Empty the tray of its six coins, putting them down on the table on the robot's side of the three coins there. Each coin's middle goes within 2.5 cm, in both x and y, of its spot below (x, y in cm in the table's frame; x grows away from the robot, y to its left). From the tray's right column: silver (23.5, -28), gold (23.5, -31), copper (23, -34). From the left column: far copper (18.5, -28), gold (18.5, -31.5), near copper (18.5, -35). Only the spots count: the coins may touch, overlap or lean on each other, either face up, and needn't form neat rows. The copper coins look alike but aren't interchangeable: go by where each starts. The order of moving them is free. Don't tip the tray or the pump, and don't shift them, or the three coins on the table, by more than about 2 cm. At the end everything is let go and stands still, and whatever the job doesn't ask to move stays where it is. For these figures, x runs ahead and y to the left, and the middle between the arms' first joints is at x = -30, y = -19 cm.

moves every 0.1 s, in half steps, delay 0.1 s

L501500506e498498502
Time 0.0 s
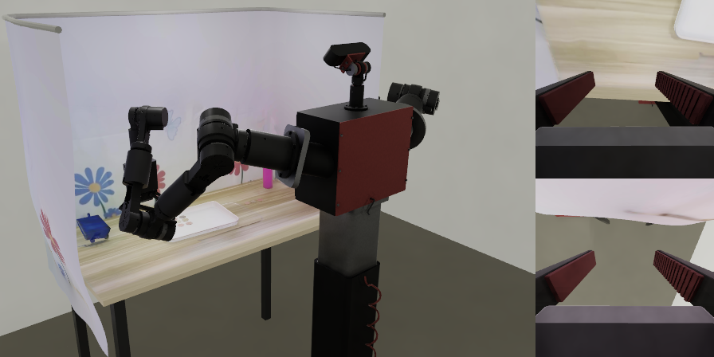C520 R566683785499600500438500579086e638627780 L402685628502600498577500564088e405656582

R499498496 L506498517500508500500e495494507
R497498497 L514496536502516500500e491486516
L525494554504520499500e487480525
L534494568504526499500e485472534
L544496578502530500500e481464541
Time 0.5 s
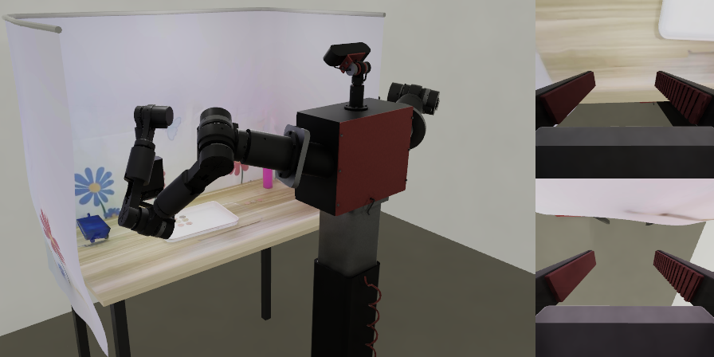C520 R566683785499600500438500579086e638627780 L407685637503600499583498555087e403653586

L554498584502532500500e480456548
L560498585502534498500e481450551
L565502580500534498500e481444553
L566508575498532498500e482436555
L565512569495528497500e484432555
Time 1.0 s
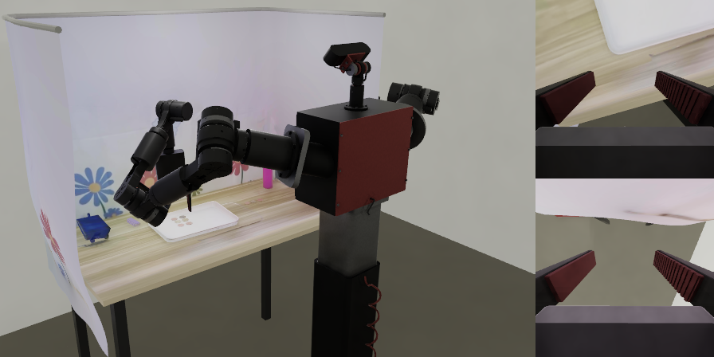C520 R566683785499600500438500579086e638627780 L423686658505600499596495529087e399642598

L559516562495524497500e485426553
L550520556495518497500e489424550
L536524551493512497500e492422545
L524524550493508497500e495420542
L508524552498502498500e496420538
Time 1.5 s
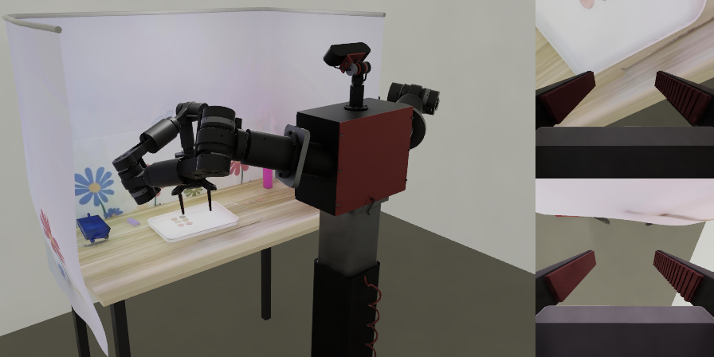C520 R566683785499600500438500579086e638627780 L438692673509599493599492512087e396624611

L492522555500494498500e499422531
L476518559502488500500e500424527
L463512562504486501500e503426524
L449508565507484503500e504430518
L439502567509480502500e505436513
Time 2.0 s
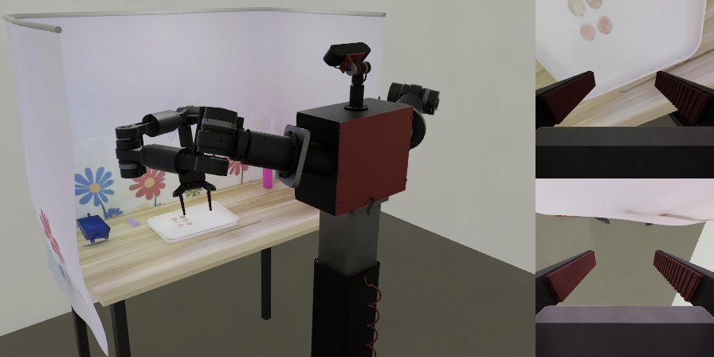C520 R566683785499600500438499579086e638627780 L435698688511599494598491520087e396605619

L433494566511480502500e504442509
L428488563513482503500e503448505
L429486557513482503500e502456502
L433484550511484504500e502464502
L444482541511488504500e502470502
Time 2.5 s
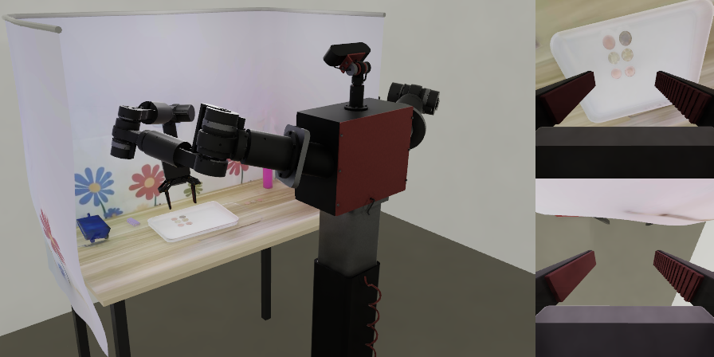C520 R566683785499600500438499579086e638627780 L418698704509599506593490535087e397592621

L458484530509490502500e500478498
L473490516504494501500e500488498
L489496505e500496500
hold
hold
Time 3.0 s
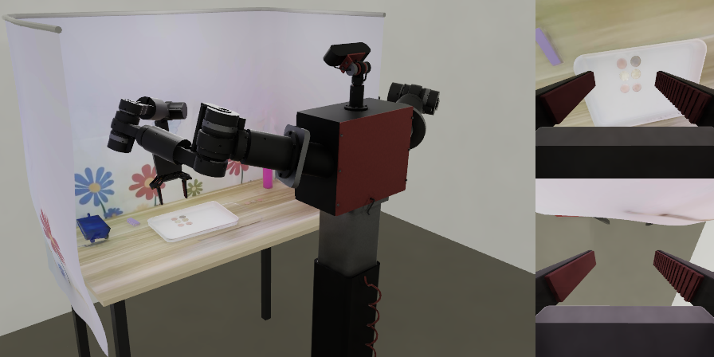C520 R566683785499600500438499579086e638627780 L411696709506599511591490540087e398588621

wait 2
L503500493500506502460
L507502486498510502460
L516512472495536505460
L524522462492560508473
L524540462490566509493
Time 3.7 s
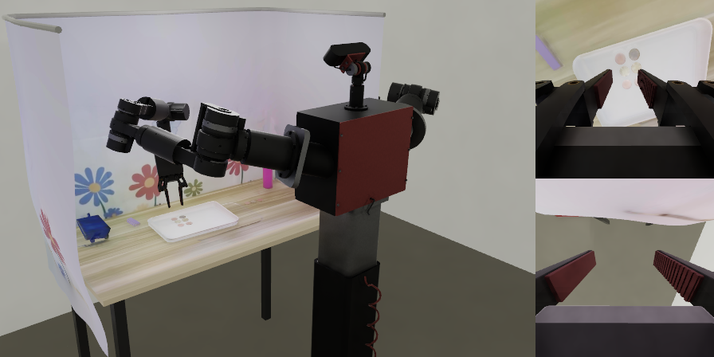C520 R566683785499600500438499579086e638627780 L413696706505599509597493522036e397588621

L519550467492566510500
L512550479492558508500
L506544488492550508500
L503530495495526505500
L503520497498506500500
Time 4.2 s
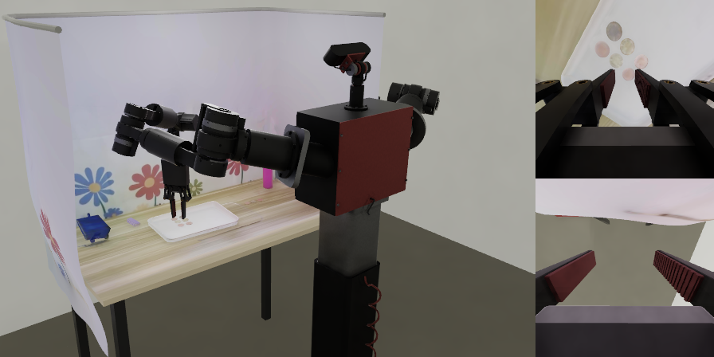C520 R566683785499600500438499579086e638627780 L416706701501600501596500472032e400592625

L500508500
hold
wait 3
L500502498
L502504498
L502504498
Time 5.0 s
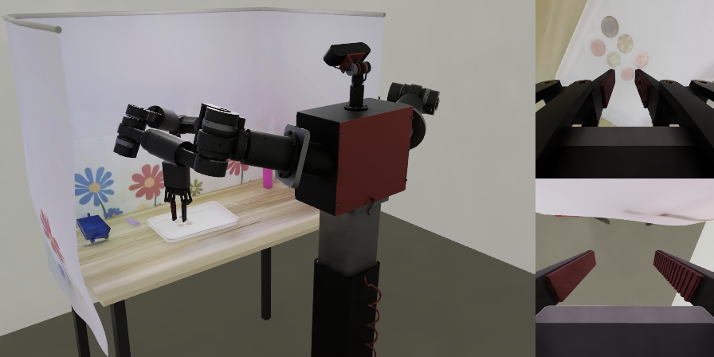C520 R566683785499600500438499579086e638627780 L416708700500600499595500469032e401593626

L502506498
L502506498
L500506498
L500504498
L502504498
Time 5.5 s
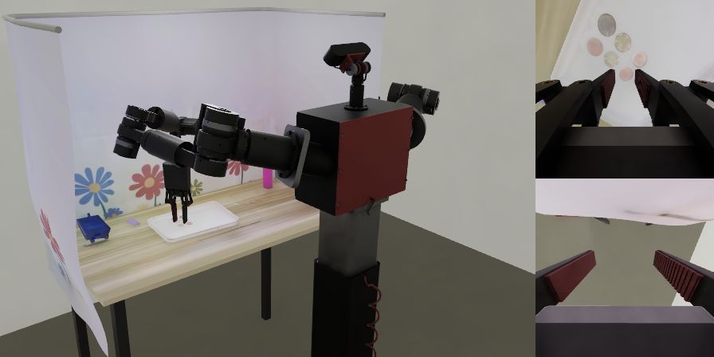C520 R566683785499600500438499579086e638627780 L417710699500600499595499468032e401594626

L502504498
L502504498
L500506498
L500506498
L501506496
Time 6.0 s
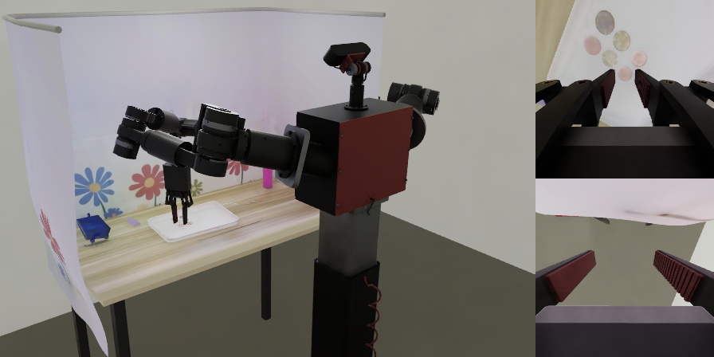C520 R566683785499600500438499579086e638627780 L417711699500600499595499468032e401594625

L501504496
hold
L500504500
L500506500
L500506500
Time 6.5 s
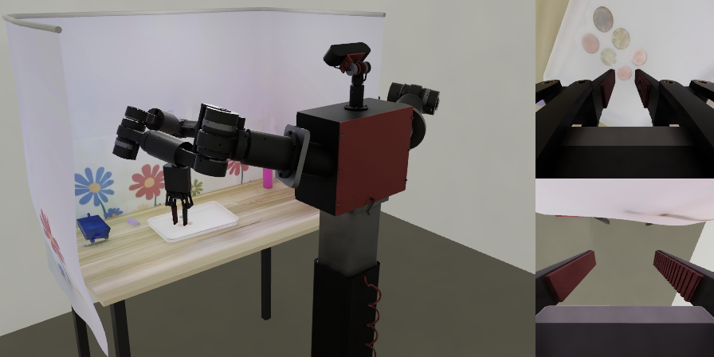C520 R566683785499600500438499579086e638627780 L417712698500600499595499468032e400594625

L500504500
L500504500
L498506500
L498506500
L500506500
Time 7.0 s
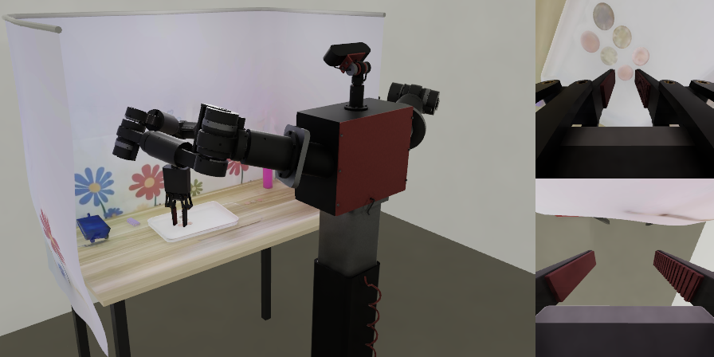C520 R566683785499600500438499579086e638627780 L417713698500600499595499469032e400595625

L500506500
L500500500
L500500500
L500500500
L500498498
L502496498
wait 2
L500502500
